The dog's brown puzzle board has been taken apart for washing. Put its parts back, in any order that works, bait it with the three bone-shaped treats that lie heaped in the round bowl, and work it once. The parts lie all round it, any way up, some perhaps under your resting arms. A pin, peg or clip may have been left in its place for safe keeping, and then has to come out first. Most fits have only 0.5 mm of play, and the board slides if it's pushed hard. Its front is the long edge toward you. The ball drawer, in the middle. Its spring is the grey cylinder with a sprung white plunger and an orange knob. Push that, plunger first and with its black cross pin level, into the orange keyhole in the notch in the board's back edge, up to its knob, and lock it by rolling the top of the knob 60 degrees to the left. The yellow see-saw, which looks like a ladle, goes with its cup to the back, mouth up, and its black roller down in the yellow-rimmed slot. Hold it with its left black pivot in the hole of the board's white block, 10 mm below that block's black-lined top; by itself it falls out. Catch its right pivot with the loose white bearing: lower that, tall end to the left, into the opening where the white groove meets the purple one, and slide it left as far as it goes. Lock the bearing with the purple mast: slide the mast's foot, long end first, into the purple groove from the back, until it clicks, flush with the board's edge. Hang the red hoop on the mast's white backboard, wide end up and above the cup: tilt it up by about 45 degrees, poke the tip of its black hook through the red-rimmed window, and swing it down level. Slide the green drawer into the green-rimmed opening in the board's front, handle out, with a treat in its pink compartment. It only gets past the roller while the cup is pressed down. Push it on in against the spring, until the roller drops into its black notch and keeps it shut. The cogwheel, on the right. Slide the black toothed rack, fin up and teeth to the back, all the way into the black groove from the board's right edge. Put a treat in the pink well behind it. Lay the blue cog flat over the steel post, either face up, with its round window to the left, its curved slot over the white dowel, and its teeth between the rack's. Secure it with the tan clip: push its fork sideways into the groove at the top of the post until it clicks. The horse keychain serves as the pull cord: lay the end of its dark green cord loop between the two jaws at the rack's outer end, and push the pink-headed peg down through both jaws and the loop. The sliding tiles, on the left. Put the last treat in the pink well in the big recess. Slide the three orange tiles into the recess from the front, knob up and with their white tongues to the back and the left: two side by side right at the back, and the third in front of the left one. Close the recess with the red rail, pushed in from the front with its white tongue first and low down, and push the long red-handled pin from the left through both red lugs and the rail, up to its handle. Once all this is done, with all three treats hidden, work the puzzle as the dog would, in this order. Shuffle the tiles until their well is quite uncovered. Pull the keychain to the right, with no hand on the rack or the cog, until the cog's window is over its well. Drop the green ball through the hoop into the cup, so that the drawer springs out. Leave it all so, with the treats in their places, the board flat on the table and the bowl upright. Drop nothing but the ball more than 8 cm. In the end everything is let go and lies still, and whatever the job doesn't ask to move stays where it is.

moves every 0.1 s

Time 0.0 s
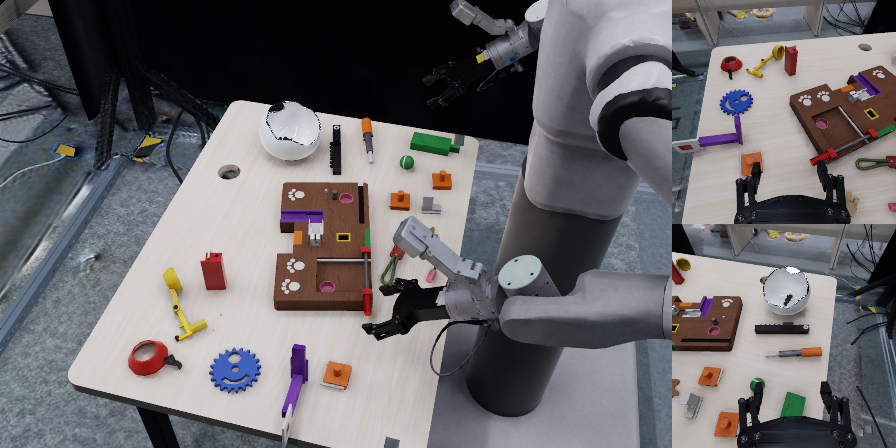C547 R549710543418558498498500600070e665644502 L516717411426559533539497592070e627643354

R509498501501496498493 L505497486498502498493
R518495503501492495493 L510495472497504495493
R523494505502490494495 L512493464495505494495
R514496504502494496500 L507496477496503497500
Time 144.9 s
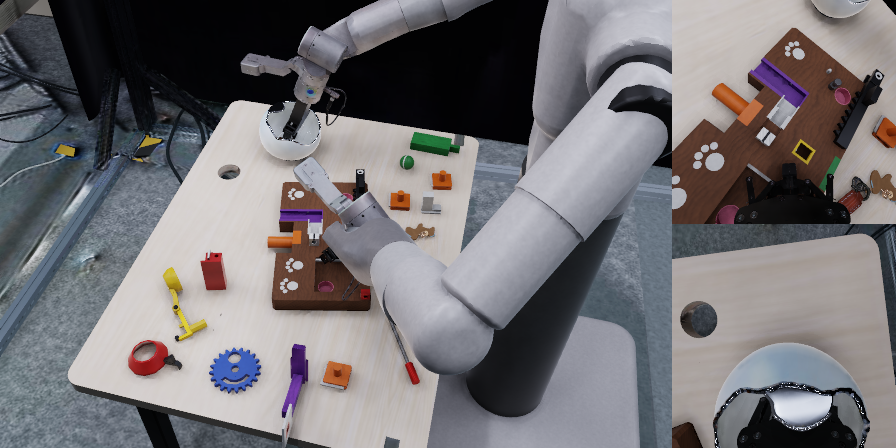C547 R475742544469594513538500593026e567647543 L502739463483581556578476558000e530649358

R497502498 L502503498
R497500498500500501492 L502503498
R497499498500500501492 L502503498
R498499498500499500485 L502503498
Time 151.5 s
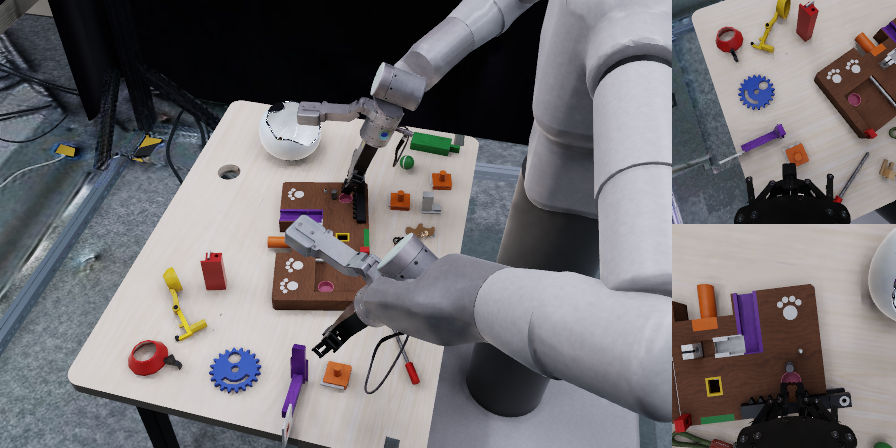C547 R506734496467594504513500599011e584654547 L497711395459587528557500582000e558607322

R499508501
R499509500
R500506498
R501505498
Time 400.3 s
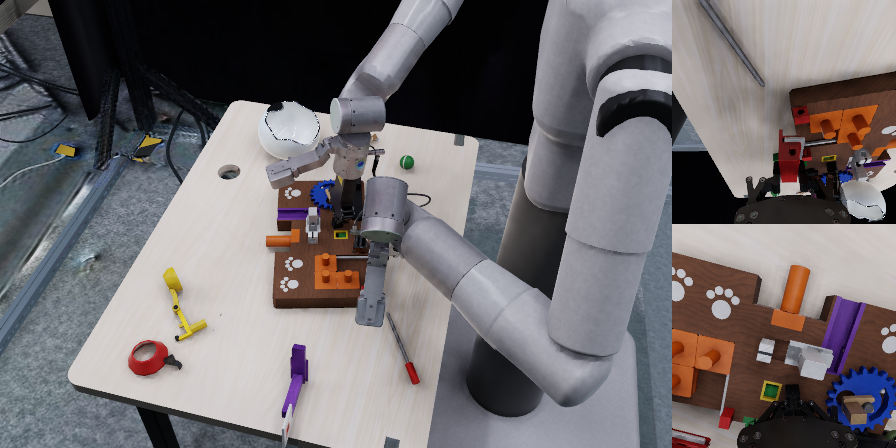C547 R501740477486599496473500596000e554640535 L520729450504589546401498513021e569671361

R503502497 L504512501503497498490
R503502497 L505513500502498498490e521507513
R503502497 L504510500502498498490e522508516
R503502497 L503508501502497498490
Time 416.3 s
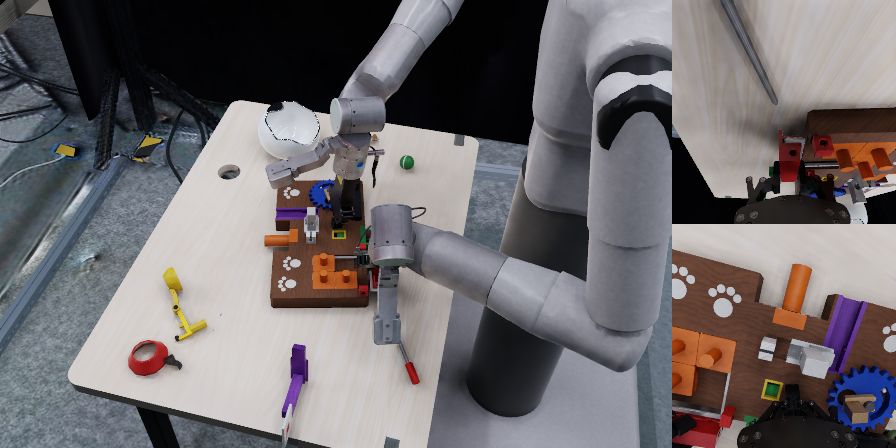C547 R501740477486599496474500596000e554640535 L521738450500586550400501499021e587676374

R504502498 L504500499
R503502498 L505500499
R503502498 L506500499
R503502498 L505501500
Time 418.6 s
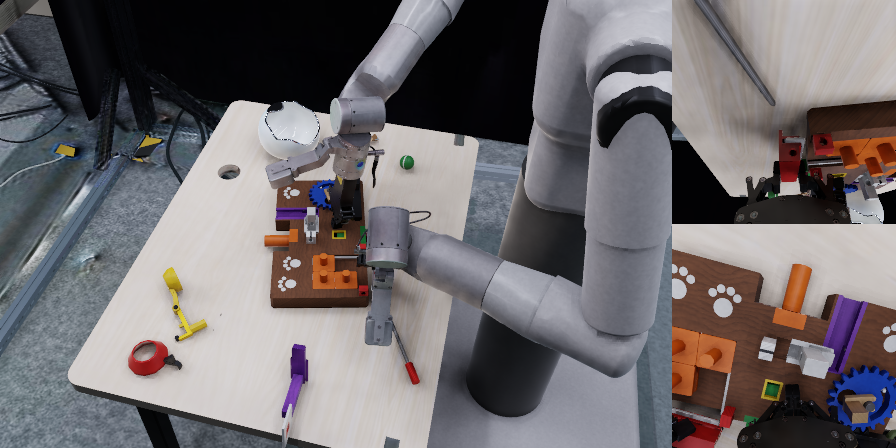C547 R501740477486599496474500596000e554640535 L522737450504586551400500509021e584676372

R503502498
R503502498
R503502498
R503502498
R504502498
R503502498
R503502498
R504502498
R503502498
R503502498
R503502498
R503502498 L499501500
R504502498 L498501500
R504502498 L497501500
R503502498 L496500500
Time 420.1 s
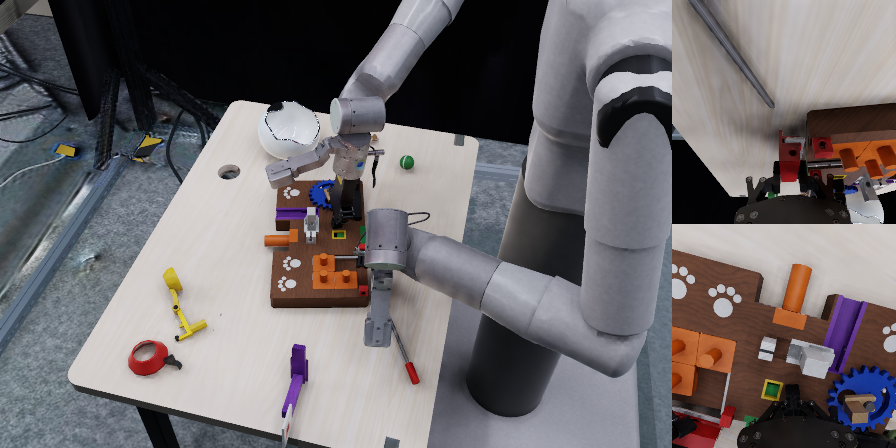C547 R501740477486599496474500596000e554640535 L522738450505586551400500509021e584676373

R503502498 L497499501
R503502498 L497499501
R503502498 L498499501
R504502498
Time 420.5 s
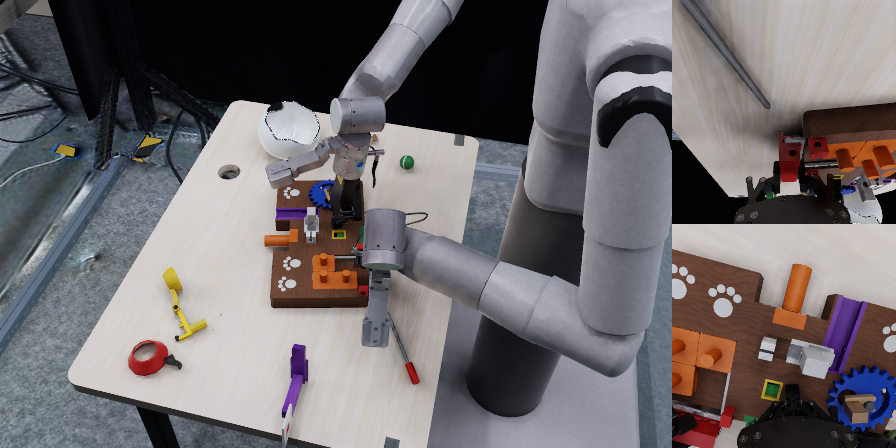C547 R501740477486599496474500596000e554640535 L521738450504586551400500509021e583676373

R503502498
R503502498 L500498501
R503502498
R503502498 L499498500
R503502498 L499498500
R503502498 L499498500
R504502498 L498498500
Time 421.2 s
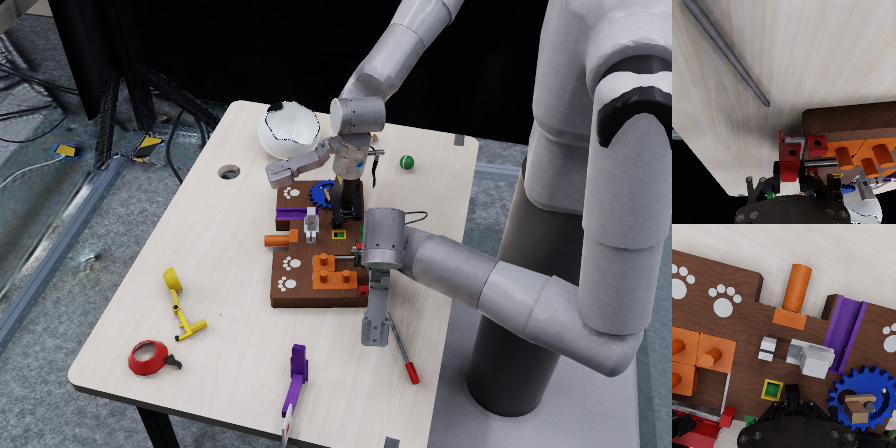C547 R501740477486599496474500596000e554640535 L521737450505586552400500509021e583676373

R503502498 L497499500
R503502498 L496499500
R504502498 L496500499
R503502498 L495499499
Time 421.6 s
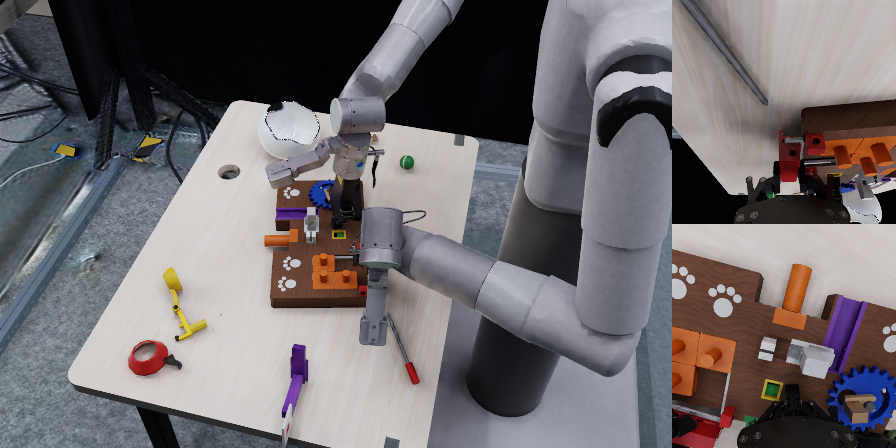C547 R501740477486599496474500596000e554640535 L520737450505585552400501509021e582676373

R503502498 L494499499
R503502498 L496501499
R504502498 L498503498
R504502498 L499503498498499500490
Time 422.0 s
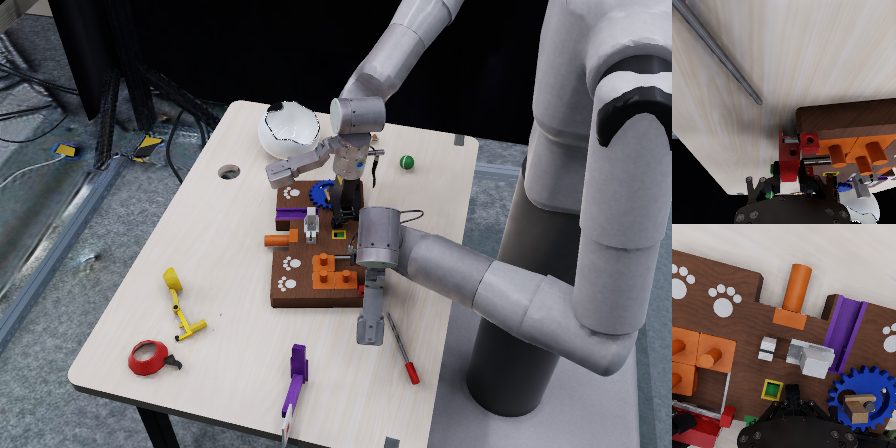C547 R501740477486599496474500596000e554640535 L519737450505585552400500509021e581676373

R503502498 L499503498
R503502498 L498503497
R503502498 L498504497498499500490
R504502498 L497503497498496500490
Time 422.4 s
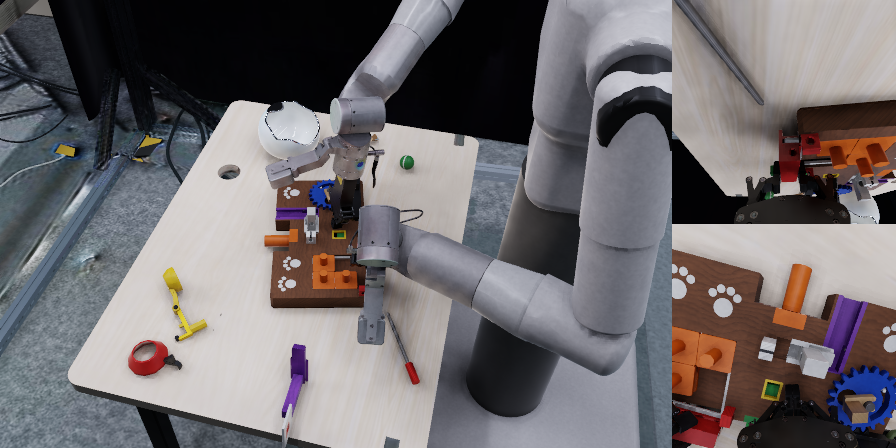C547 R501740477486599496474500596000e554640535 L519737450505586551400501507021e582676374

R504502498 L496502498499493501490
R503502498 L495501498500494501490
R503502498 L493500498500496501490
R503502498 L492500498500497501490
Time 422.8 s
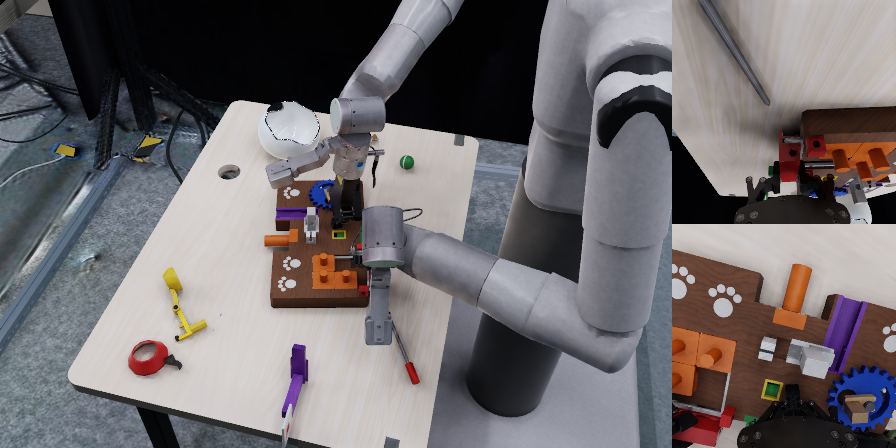C547 R501740477486599496474500596000e554640535 L519738450503586551400502502021e583676374

R504502498 L492500499500497502490
R504502498 L492500499499497502490
R504502498 L492500498
R504502498 L492500498
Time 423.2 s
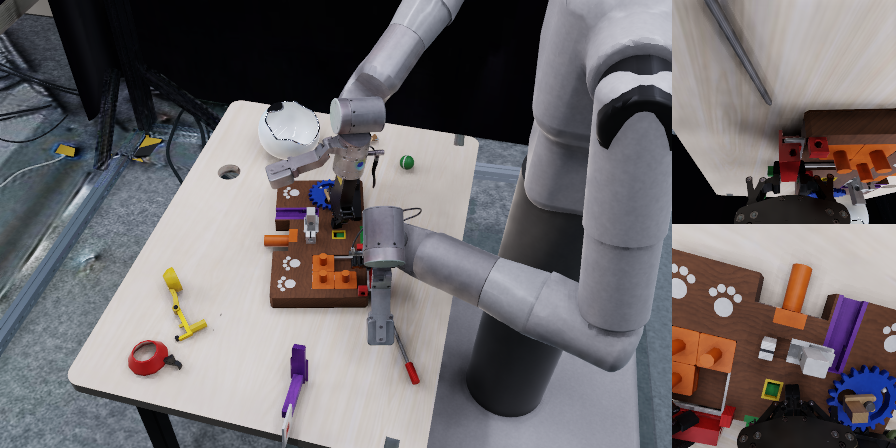C547 R501740476486599496474500596000e554640535 L519738451503586551400503500021e584676375

R504502498 L492499498
R504502498 L492499498
R504502498 L492499498
R504502498 L492499498
R504502498 L492499498
R504502498 L492499498
R504502498 L492499498
R504502498 L492499498
R504502498 L492499498
R504502498 L492499498
R504502498 L495499498
R504502498 L498499498
R504502498 L500500498
R504502498 L502500499
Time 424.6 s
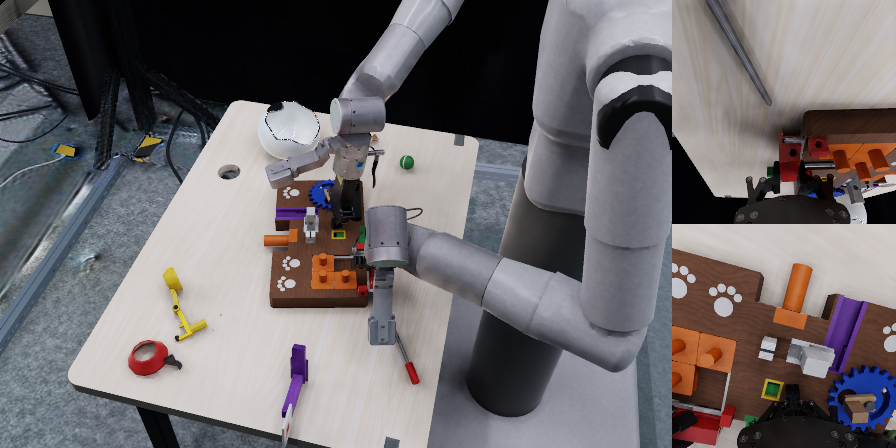C547 R501740476486599496474500596000e554640535 L519738450501586551400501500021e585676375

R504502498 L502500499
R504502498 L504500499
R504502498 L506500499
R504502498 L505501499
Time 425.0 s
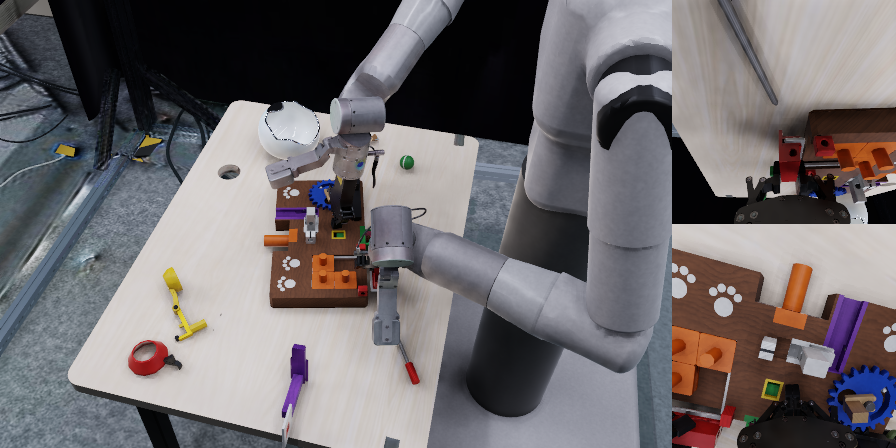C547 R501740476486599496474500596000e554640535 L521737450500586551400501499021e587676374

R504502498 L505501500
R504502498 L505500500
R504502498 L505500500
R504502498 L502501500
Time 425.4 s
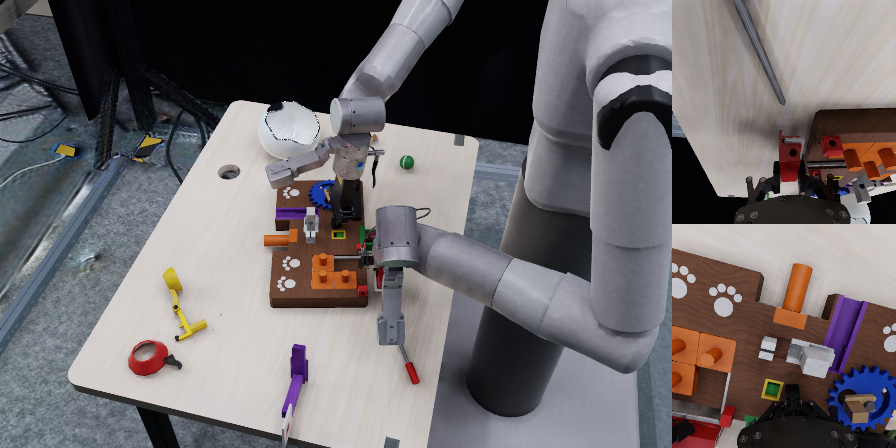C547 R501740476486599496474500596000e554640535 L522737450500586551400501499021e588676374

R504502498
R504502498
R504502498
R504502498
R504502498
R504502498
R504502498
R504502498
R504502498
R504502498
R504502498
R504502498
R504502498 L499499500501506500490
R504502498 L497499501503511500490
R504502498 L495499499502507500490
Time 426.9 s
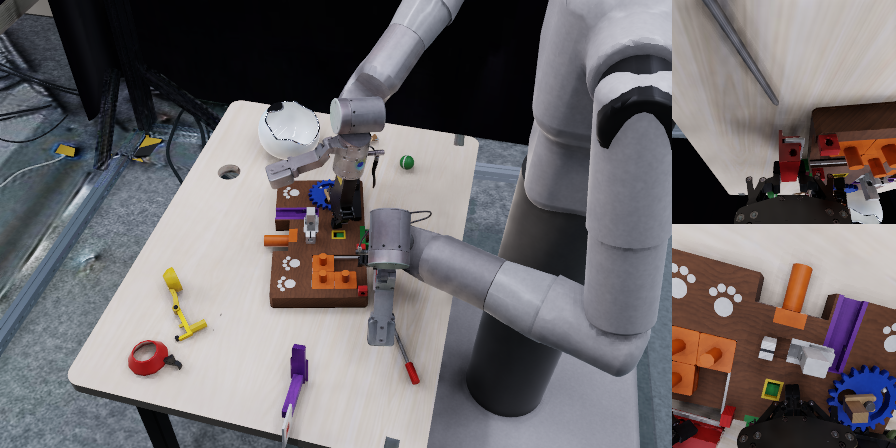C547 R501740476486599496474500596000e554640535 L522738450504585552400500508021e585676373

R504502498 L497500498
R504502498
R504502498
R504502498
R504502498
R504502498
R504502498
R504502498
R504502498
R504502498
R504502498
R504502498
R504502498 L499500500
R504502498 L498500500
R504502498 L497500500
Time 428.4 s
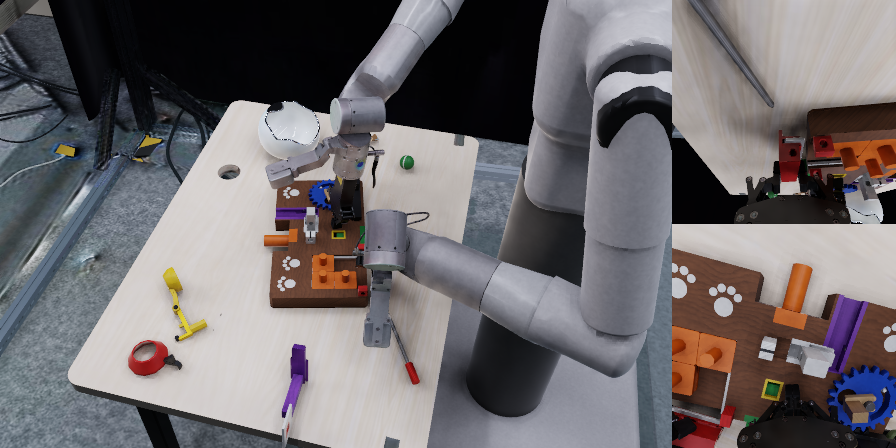C547 R501740476486599496474500596000e554640535 L521738450505585552400501509021e584676373

R504502498 L497500500
R504502498 L497500500
R504502498 L498500500
R504502498 L498500501
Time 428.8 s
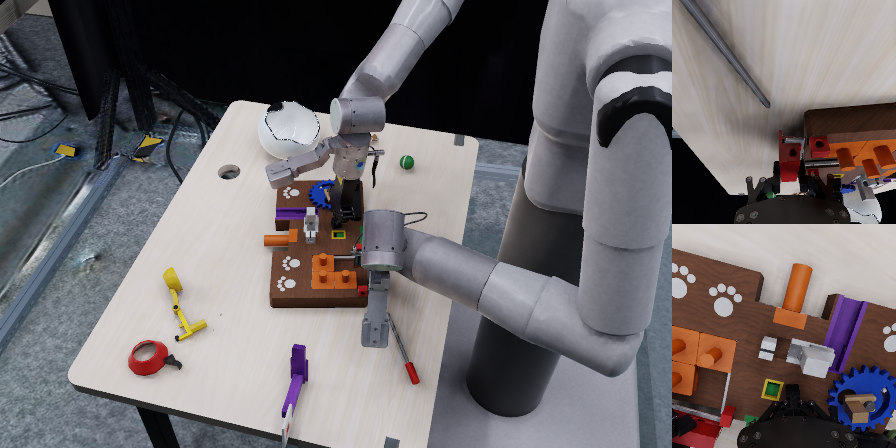C547 R501740476486599496474500596000e554640535 L521738450505585552400501508021e583676373

R504502498 L499499501
R504502498
R504502498
R504502498 L499499501
R504502498 L499498501
R504502498 L499498500
R504502498
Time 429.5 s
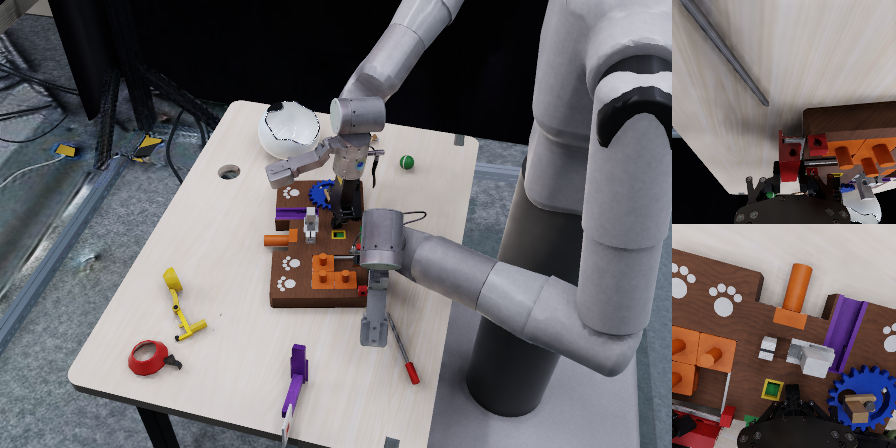C547 R501740476486599496474500596000e554640535 L520737450505585552400501509021e583676373

R504502498 L498499500
R504502498 L497499500
R504502498 L496499500
R504502498 L496500499
R504502498 L496500499
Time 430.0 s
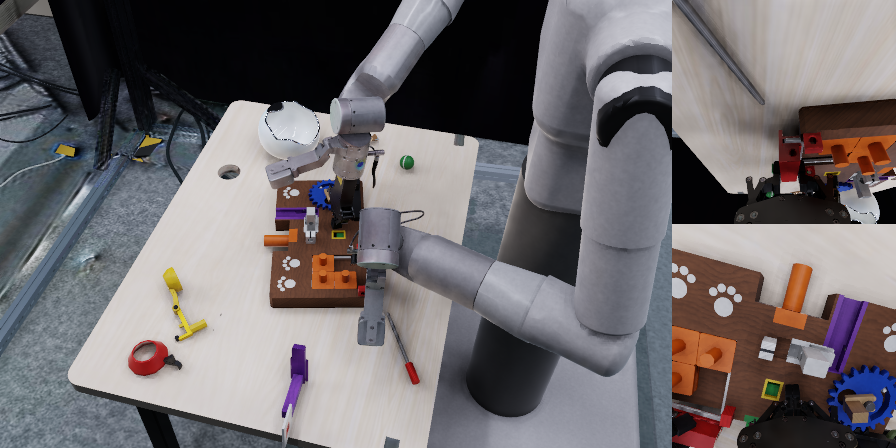C547 R501740476486599496474500596000e554640535 L519737450505585552400501509021e582676373

R504502498 L496501499
R504502498 L497501499
R504502498 L498502498
R504502498 L498503498499500501490
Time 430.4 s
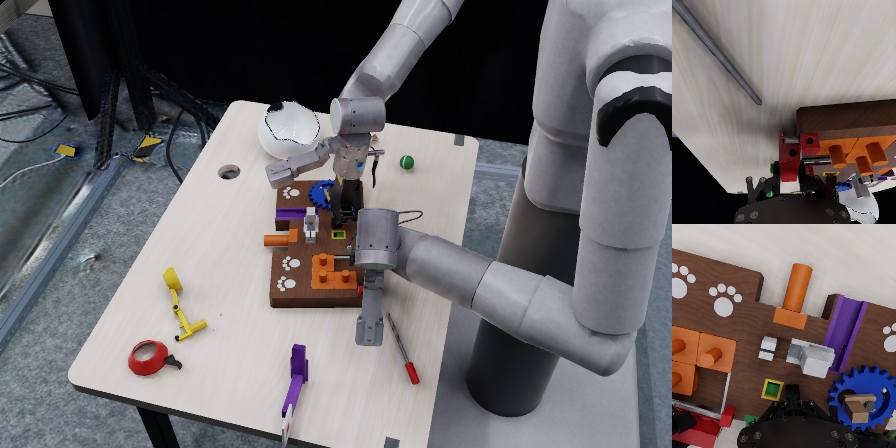C547 R501740476486599496474500596000e554640535 L519737450505585553400501509021e581676373

R504502498 L498503498498499501490
R504502498 L499504498
R504502498 L498503498
R504502498 L497503498499496500490
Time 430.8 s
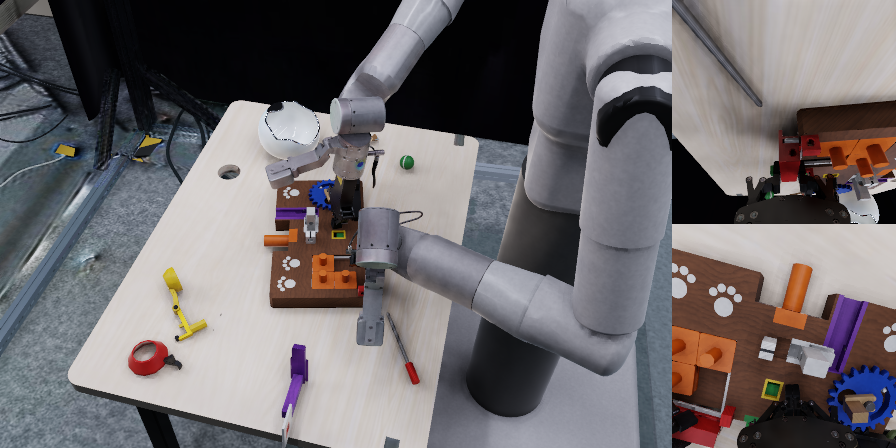C547 R501740476486599496474500596000e554640535 L519737450505585552400501508021e582676373

R504502498 L496502498499493500490
R504502498 L495501499499494501490
R504502498 L494501498499496502490
R504502498 L492500498500497502490
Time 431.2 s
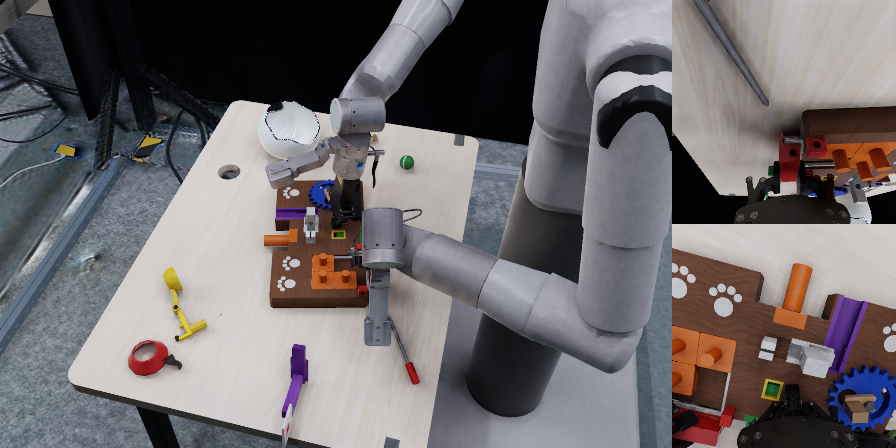C547 R501740476486599496474500596000e554640535 L519738451503586552400502502021e583676374

R504502498 L491500498500497502490
R504502498 L491500498
R504502498 L491500498
R504502498 L491499498
R504502498 L492499498
R504502498 L492499498
R504502498 L491499498
R503502499 L491499498
R503502499 L491499498
R504502498 L491499498
R504502498 L491499498
R503502499 L491499498
R503502499 L491499498
R504502498 L491499498
R504502498 L494499498
R503502499 L497499498
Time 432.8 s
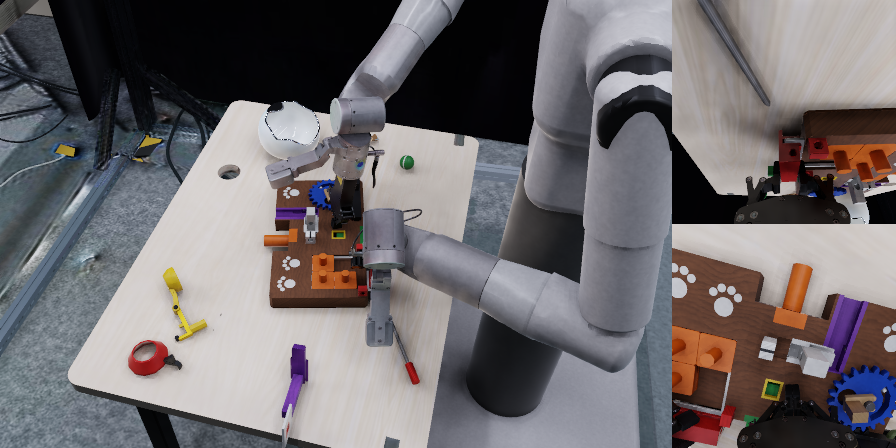C547 R501740476486599496474500597000e554640535 L519738451502585552400502501021e584676374

R503502499 L499499498
R504502498 L502499498
R504502498 L504500499
R503502499 L506501499
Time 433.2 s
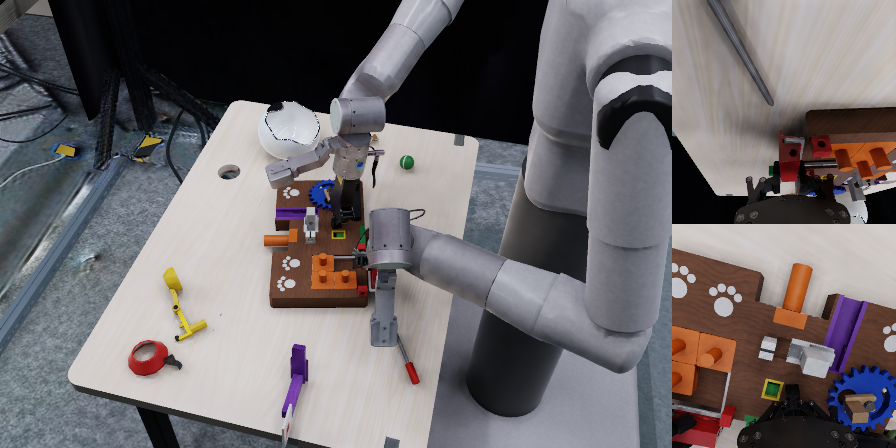C547 R501740476486599496474500597000e554640535 L520738450500586552400500500021e586676374

R503502499 L504501499
R504502498 L504500500
R504502498 L505500500
R503502499 L505500500
